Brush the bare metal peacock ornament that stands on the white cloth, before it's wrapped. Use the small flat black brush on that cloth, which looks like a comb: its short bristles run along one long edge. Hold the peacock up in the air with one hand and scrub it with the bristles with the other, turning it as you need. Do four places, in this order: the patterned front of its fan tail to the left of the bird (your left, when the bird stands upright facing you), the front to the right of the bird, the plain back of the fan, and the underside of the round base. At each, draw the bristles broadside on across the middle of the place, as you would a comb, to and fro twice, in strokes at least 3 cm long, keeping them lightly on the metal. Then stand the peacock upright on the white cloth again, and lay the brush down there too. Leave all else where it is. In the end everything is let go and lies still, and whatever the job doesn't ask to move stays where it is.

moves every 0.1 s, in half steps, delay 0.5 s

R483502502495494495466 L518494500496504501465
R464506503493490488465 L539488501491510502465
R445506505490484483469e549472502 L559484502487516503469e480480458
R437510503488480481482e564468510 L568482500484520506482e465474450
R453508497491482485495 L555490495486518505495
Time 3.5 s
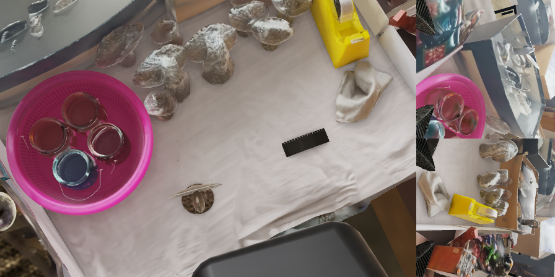C581 R608751309453558567580495560095e604699189 L387757275509559580599499489095e452712174

R455510497491484485500 L556492498487518503500
R451516498488482483500 L565490496484520504500
R452506502493482488500e538490530 L555488501488518505500e466480479
R456510502493482488500e536490536 L556492498489518503500e460478480
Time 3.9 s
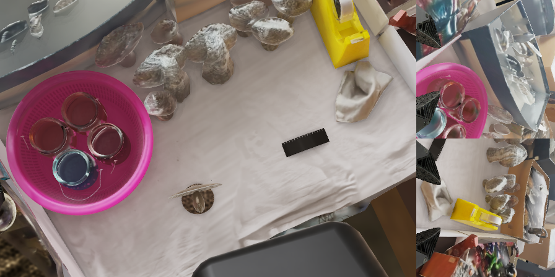C581 R600753310454567558573492568061e609696190 L397754276515566574598500480061e449710170

R453518497490480483500 L566496492484522504500
R457512500493482488500 L559496496487518503500
R457512500493482488500 L559496496489520501500
R458520496491480485500 L567498494489522503500
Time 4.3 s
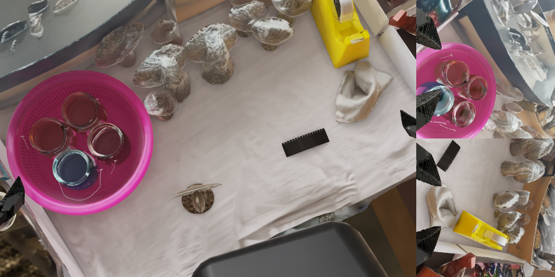C581 R591755309455575548564489576061e617694194 L408752275522573565595500468061e444707166

R457514498493480488500 L559498494491520504500
R464518497493482488500 L564500493491520502500
R460522496493478488500 L568504492489522501500
R464520495492480490500 L563502495491520502500
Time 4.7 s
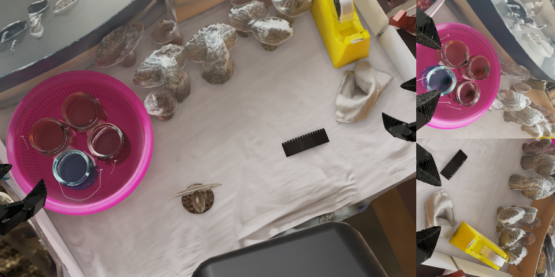C581 R584760308459583538554489583061e623692202 L420751274528579555590499456061e437704164

R470524495493480488500 L561504495493520502500
R468528494493478488500 L570506491492524500500
R471526493494480490500 L562506491494522500500
R473526493494480490500 L560508492496522501500
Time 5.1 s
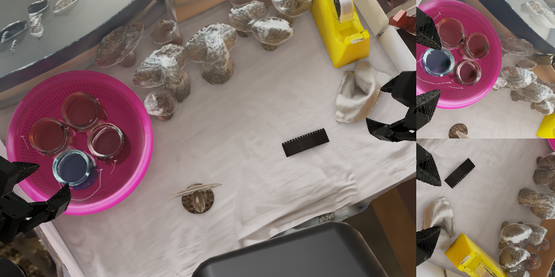C581 R576764307462588527541490591061e627692212 L433751273534583544582497443061e432702165

R472532489492478490500 L568512490494522500500
R475528494494480490500 L560512492494520500500
R477530494496478491500 L562514493498522500500
R476536490496474493500 L565518489499524498500
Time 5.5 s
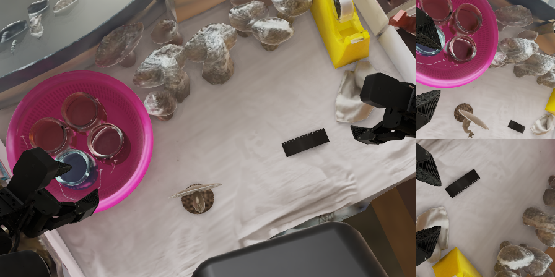C581 R570769305466592517527493596061e629692223 L446752271539585535573494432061e427700169

R480534491496478493500 L556516489499522498500
R483536492496478493500 L554520491500522500500
R480540489496474493500 L562526491502526499500
R485534492497480495500 L552522490502520499500
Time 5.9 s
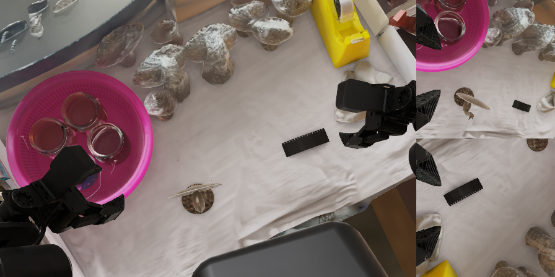C581 R564776302470595508512496599061e628692231 L458755269543586526562492422061e424700173

R485532494499482498500 L539522493502518499500
R487532493499480498500 L536522495505518497500
R488530491499482498500 L532522496505516497500
R493522496500486498500 L526518494502512499500
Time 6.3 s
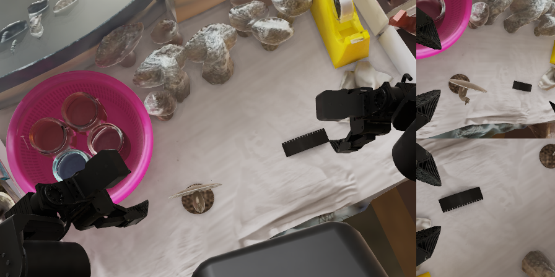C581 R561784299475597499494500600061e626693237 L471759267548586518548492412061e423701175

R493520496500488498500 L519518497504512499500
R494520499500488498500 L515516499507510498500
R494516499500490500500 L511516499504508499500
R496512499500492500500 L507514498502506499500
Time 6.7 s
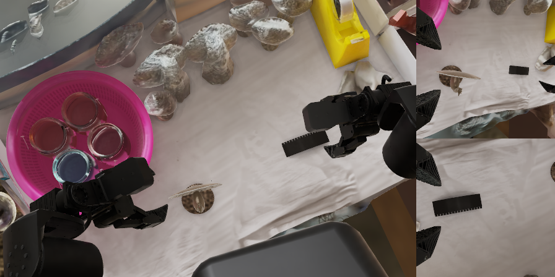C581 R558790298477597495481501598061e624695241 L478763266552584515536494407061e423701176

R498512500502492500500 L506510500504506499500
R496512499502492500500 L504510499504506501500
R498512500500494498500 L507510498502506500500
R496510499500494498500 L509510498502506499500
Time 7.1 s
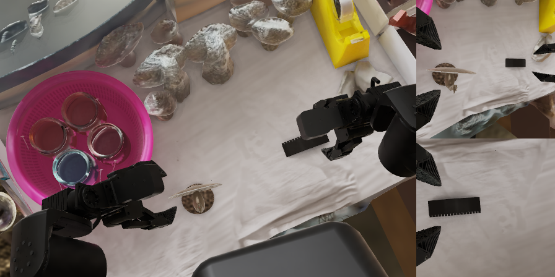C581 R557794297478597493473501596061e622695242 L482766266554583514530497405061e424702176

R496506499 L504506501
L500504498
hold
hold
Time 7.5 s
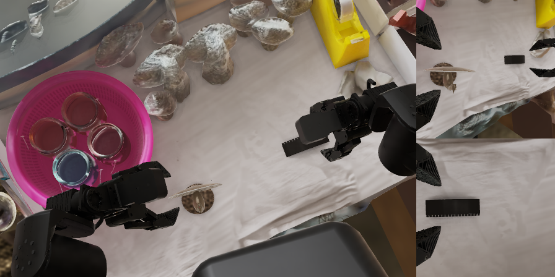C581 R557797296479598493468500595061e622696243 L483768266555583514525499403061e423701176

hold
hold
hold
hold
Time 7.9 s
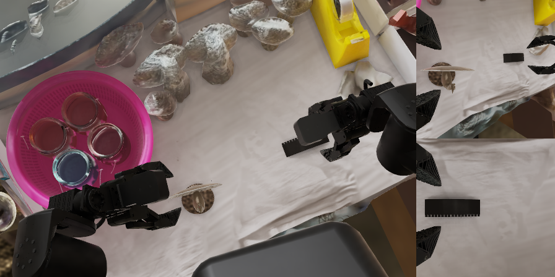C581 R557797296479598492466500594061e621696244 L484769266555582514524500403061e424702177

R494506499500498502486 L507508504500500500463
R490514498500498502486 L515516506500500500463
R490518500500500500489 L520520509502500500471
R490518500500500500495 L520522509502498500488
R490524500 L523526508
R490530498 L525530508
R493528496 L521526507
R492522498 L517518506
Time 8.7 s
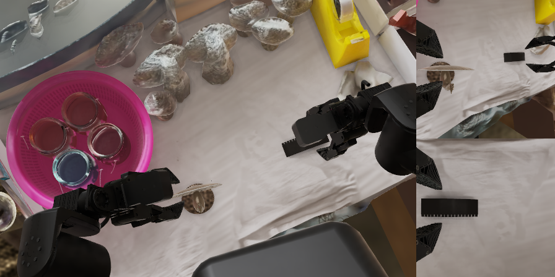C581 R556800296479597492465501594048e620697244 L486772266555582514524500403028e425703177

R496516501 L511512505
R496510501 L507506504
R500504500502500500493 L503502505500500500492
R500502500502500500493 L501500504500500500492
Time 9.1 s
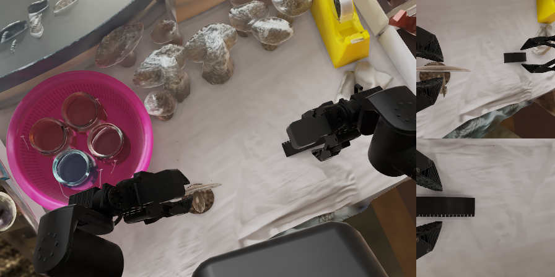C581 R554805295479597492465500594047e617699244 L490777267555582514525500403025e428705179

R500500498500500500494 L501498502500500500494
hold
hold
hold
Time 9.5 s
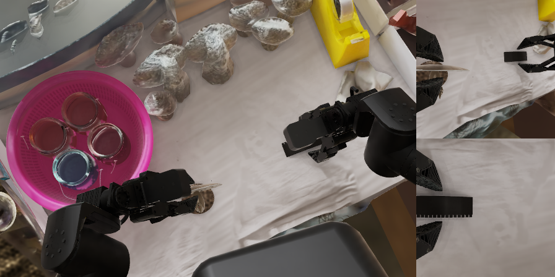C581 R553807296479597492465500594046e615700244 L492779268555582514525500403024e429706180

hold
R502500500500500500460 L500500502500500500482
R502500500500502500460 L500500500500500500482
R502500500500502500470 L500500500500500500489
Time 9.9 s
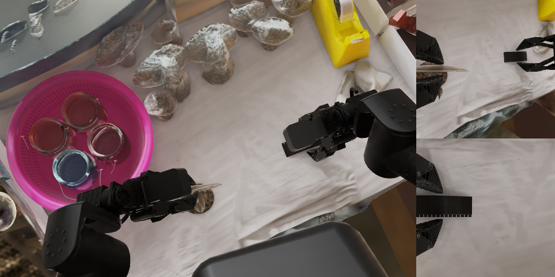C581 R553807295479597492465500594040e615700244 L492779268555582514525500403018e429706180

R500500500500500500470 L500502500500500500492
R500500500500500500470 L500502500500500500492
L500500500500500500492
R500496500 L500496500
R500490500 L500490500
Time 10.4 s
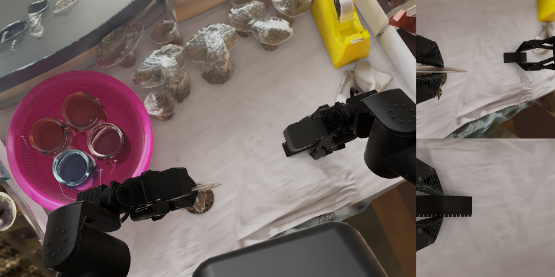C581 R553807295479597492466500594031e615700244 L492779268555582514525500403009e430706180

R500472500 L500472500
R500458500 L500456502
R500472502 L497468503
R502492500 L497488503
L496498501
L498498501
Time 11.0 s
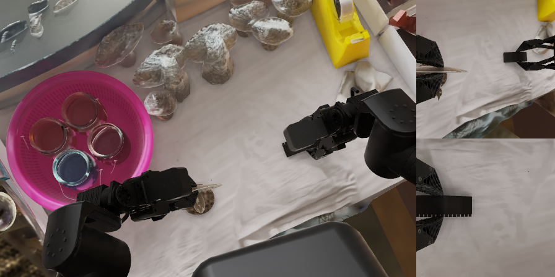C581 R553805295479597492466500594031e616700244 L492777268555582514525500403009e429706180

L498498501
hold
hold
hold
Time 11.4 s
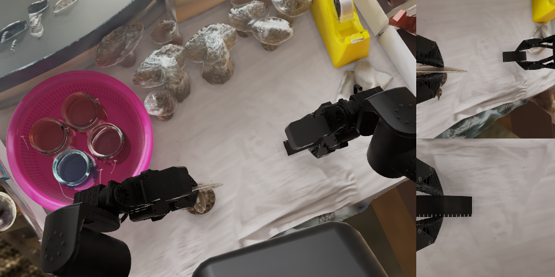C581 R553801295479597493466500594031e618698243 L492773268555582514524500403009e429706179

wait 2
R497488495496502507490 L498494501504494493492
R496476493494504517490 L495486503509488488492
R500464492490506524490 L491480502515482483492
R501456486487508528490 L492474500516480477492
R501452486486508530490 L488474499515478475492
R500452484485508529490 L487474501515478475492
R502454482481508526490 L489474501513478472492
R500454482481508526490 L489474501511480472492
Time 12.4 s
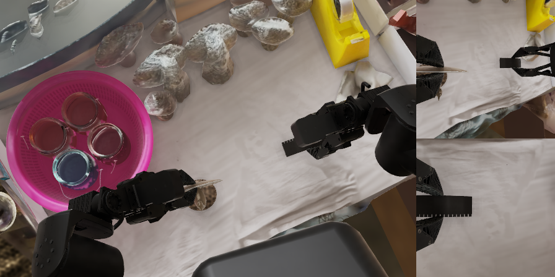C581 R551796293467594488468501595031e621696242 L492770269560576524532505405009e430704173

R496452483479508526490 L487472503509480471492
R495450478477506525490 L486470507510480469492
R490448481477506525490 L487468509510482469492
R488448481475506525490 L487468509510482469492
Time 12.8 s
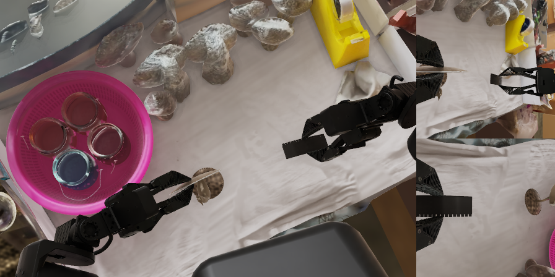C581 R550785290446582479472506596031e626692239 L490763270569559542547507412009e433700162

R483444477473506524490 L487464511508484467492
R479442476472506522490 L487464511506484467492
R477442478470504519490 L486460515506484467492
R473440477470504519490 L488458516505486464492
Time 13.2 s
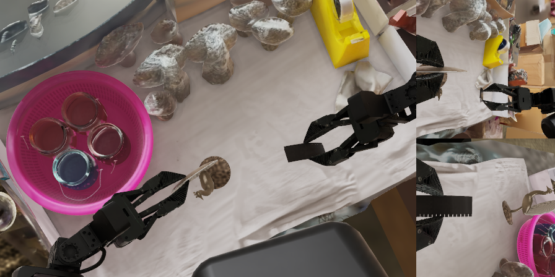C581 R548774285430565470474517595031e628691238 L488756272573540555559502420009e439699156

R468438478468504519490 L487458517502488466492
R467436475469502517490 L487456519502490466492
R460434478468502515490 L487454519500492465492
R458432479468502515490 L489456520499492465492
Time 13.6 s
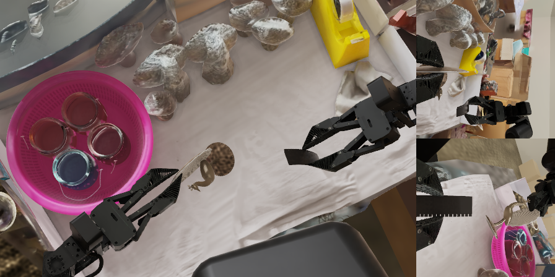C581 R544761280420545460474533591031e628692236 L485747274574519565567490427009e445700154

R453432480468500513490 L488454522497494464492e492504508
R449432481467500510490 L488454522495494464492e484500506
R446436485467502508490 L493460519493498469492
R448444487470502505490 L496462516493498471492
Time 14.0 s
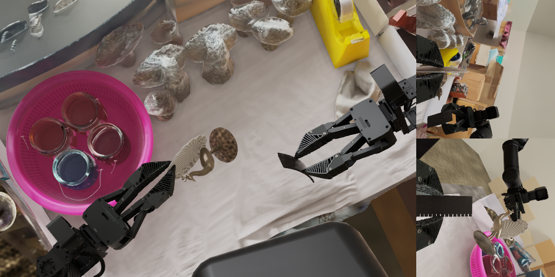C581 R537748275415524454471551581031e626693236 L483738277571499570567472431009e448702155

R459460492479500503490 L495468513495498478492
R454460495481502503490 L495472513493498480492
R445456497475504502490 L492470517487498476492
R451460496479502503490 L495472513491500479492e484494500
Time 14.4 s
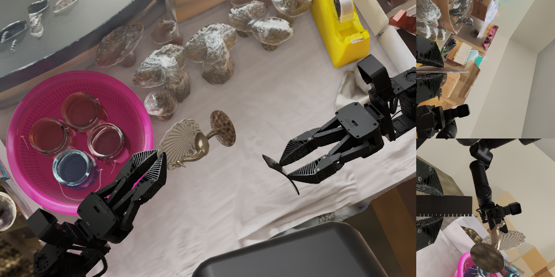C581 R528734271413506452468568566031e624695237 L480729281566484574561453436009e448703156

R450464504481504501490 L495476511490500483492e482494498
R449468506480504499490 L500480510488500483492
R453468505484504500490 L498478510489500485492
R466476506488504499490 L496486507490500489492
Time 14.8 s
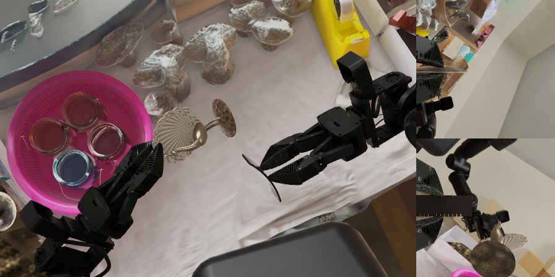C581 R518726269412496453468579553031e621698238 L479723285561479576552438441009e447703156

R472482505490502500490 L497488505494498492492
R473486508492502500490 L497492503495498495492
R475488508494504500490 L500492502497500495492
R480490505 L499494504497500495492
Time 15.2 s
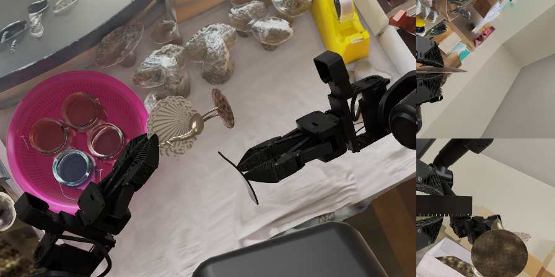C581 R509719270411490456470586542031e615702239 L478719287558478578544428447009e445702156

R484492504496502501490 L499496504
R487492503 L500494502499500498492
R488494505496502499490 L498494501497500495492
R489494503 L498494501
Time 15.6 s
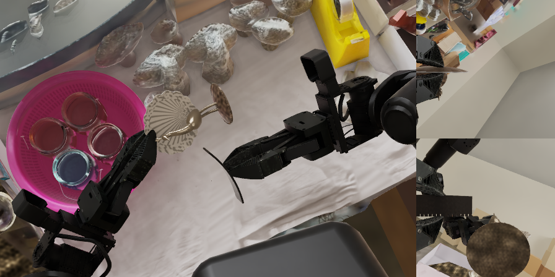C581 R504716270410488459471588537031e611704239 L477717288557478579541424450009e445701156

R487494503496502499490 L499496504499500498492
R489496503 L500496502
R495496503
hold
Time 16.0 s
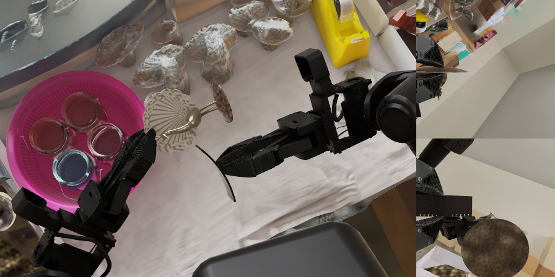C581 R502715271409487460472590534031e609706239 L477717288556479580539422452009e444701155

hold
hold
hold
R490520514500502502490
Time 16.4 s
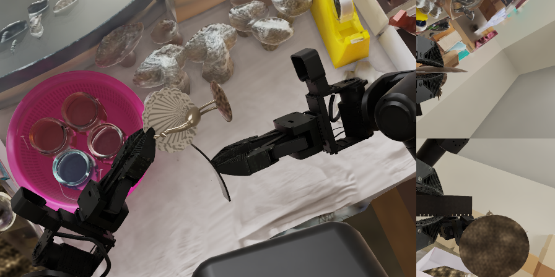C581 R500714271409486461472590533031e607706239 L477716288556479580538421452009e444701155

R483540527
R487544528
R495536528
R503524521
R509514515
R496504501
R480502489
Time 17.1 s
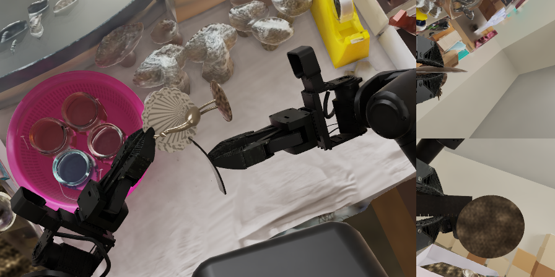C581 R498720275409485462472590533031e605707242 L477716288556479580538421452009e444701155

R459496475
R446494468
R453496474
R464498479
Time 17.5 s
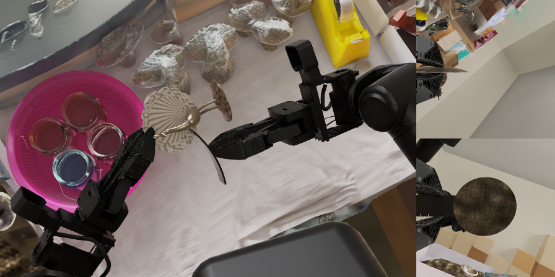C581 R499723278409485462472590533031e603707244 L477716288556479580538421452009e444701155

R493504496
R517510508
R542514523
R554516532
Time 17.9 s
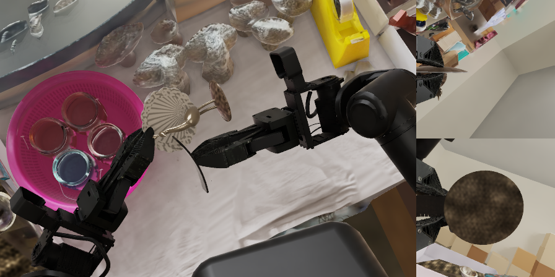C581 R490722274409485462472590533031e600709242 L477716288556479580538421452009e444701155

R549514529
R536510521
R507504504
R485500492
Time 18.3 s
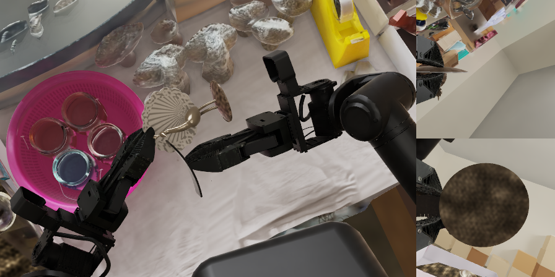C581 R492722274409484462471590532031e599709242 L477716288556478580538421452009e444701155

R460496478
R446494470
R453496472
R464498479
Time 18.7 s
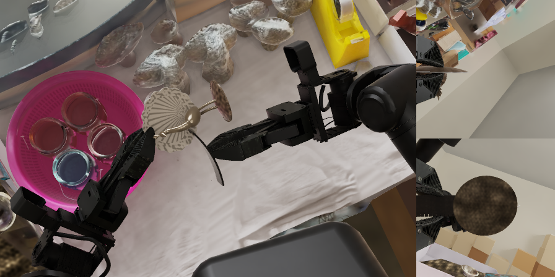C581 R499723278409485462472590533031e602708244 L477716288556479580538421452009e444701155

R493504496
R517508508
R540514522
R554514532
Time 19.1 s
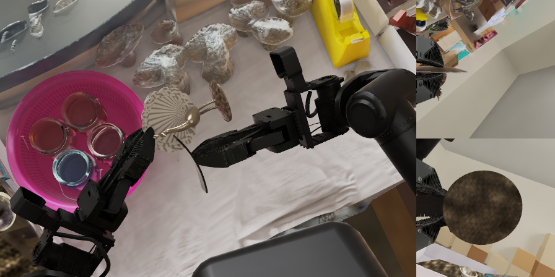C581 R490722274409485462472590533031e599709242 L477716288556479580538421452009e444701155

R549512529
R538510522
R523500506
R517488496
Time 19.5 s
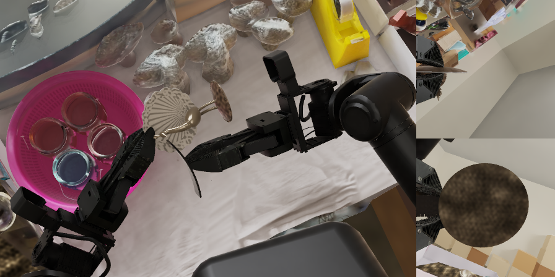C581 R492722274409484462471590532031e599709242 L477716288556478580538421452009e444701155

R518466476503502503490 L500502498
R521452464509502504490 L503504497
R518466469507502504490 L502504499
R510460484507502504490 L501506496498500501492
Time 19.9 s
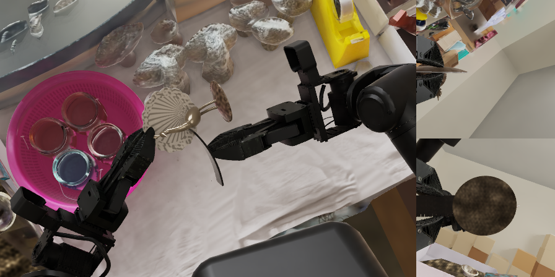C581 R499723278409485462472590533031e603707243 L477716288556478580538421452009e444701155

R504442491511502507490 L501506494
R503436495513502507490 L501506494500502502492
R493442511513502507490 L501506494
R485442529515504508490 L501508494500502502492
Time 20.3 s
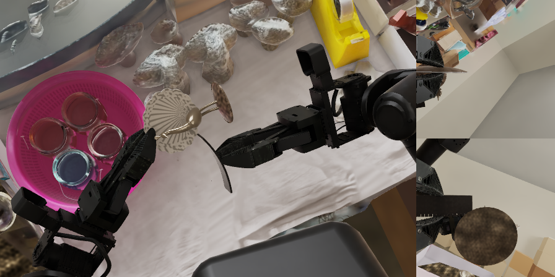C581 R503715273409484462470588537031e607707238 L477716288556478580538421452009e444701155

R481444534515504508490 L501508494
R475458543514502510490 L503508495498502501492
R466468553514502510490 L504508493
R466474553513502507490 L504506493500504502492
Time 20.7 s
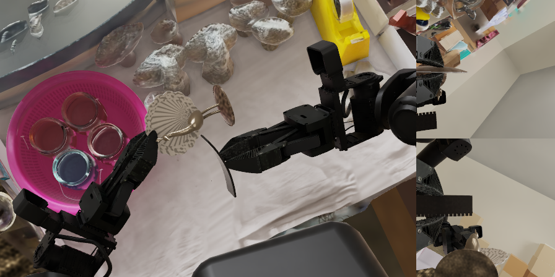C581 R503704273409483463467583544031e608707237 L478717287557479579538421452009e444700155

R465492551513502507490 L503506495
R464510547513502507490 L501508496
R468514537511502507490 L503506497
R474510531507500504490 L501504496498502501492
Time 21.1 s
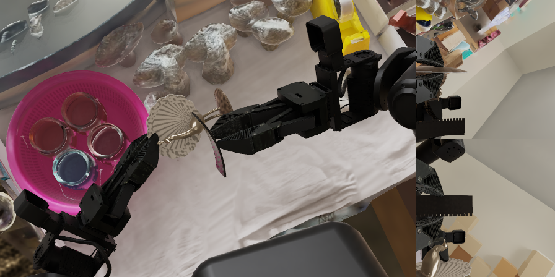C581 R498695282409482463463576553031e603707243 L478718286558480579538421452009e444700155

R481514520505500503490 L501504496
R484516515 L499504498
R487518509502500500490 L499502498
R490514506 L499502498
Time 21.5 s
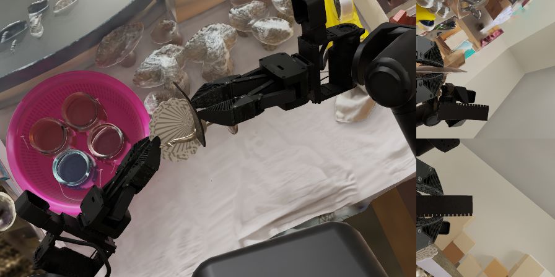C581 R491695291409480463460569560031e597707251 L479719285560480578537421451009e443700155

R493512504504500501490
R493510504 L498502500
R493510504
R493508504501500502490
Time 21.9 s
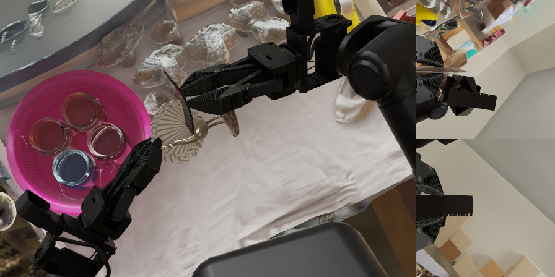C581 R488698295409480463460567562031e594707253 L480719284561481577537421452009e443700154

R493510504e504496509 L498502500
R496508501e508494508
R500506500
hold
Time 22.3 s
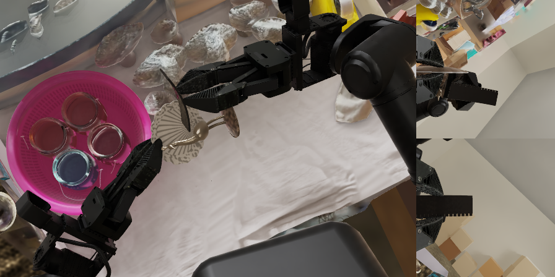C581 R487700296409480463459566563031e593707254 L480720284561481577537421452009e443699154

hold
hold
R508514510503496497490
R516524520503492495490
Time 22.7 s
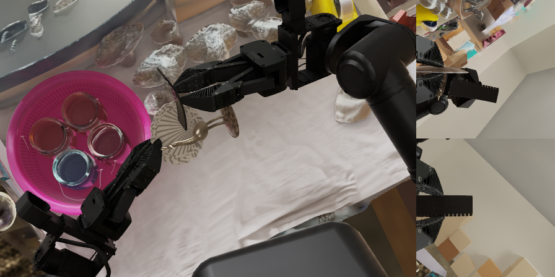C581 R486701297410479463459565564031e593707256 L479720284561481577537421452009e443699154

R517520523503494495490
R512514517
R495504503
R479500493
R458494479
R443492471 L504498499
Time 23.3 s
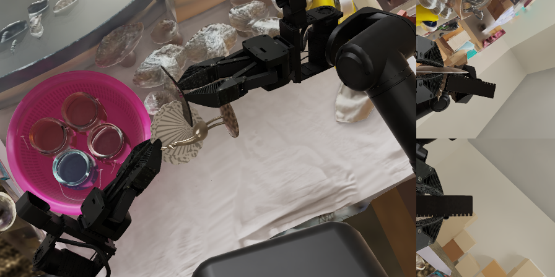C581 R489704299411482459458565563031e593705259 L479720284561482577537421452009e443699154

R451494473 L504498499
R464496481
R492504498
R515510508
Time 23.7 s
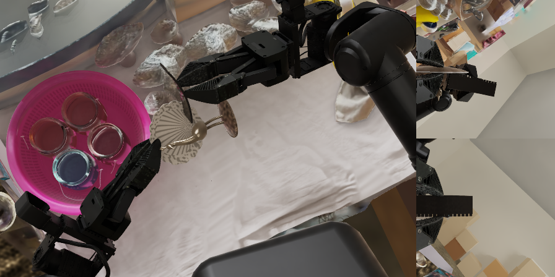C581 R485704299410482459458565564031e591705260 L479720284560482578538421452009e443699154

R540514522
R554516530
R549514529
R538512522
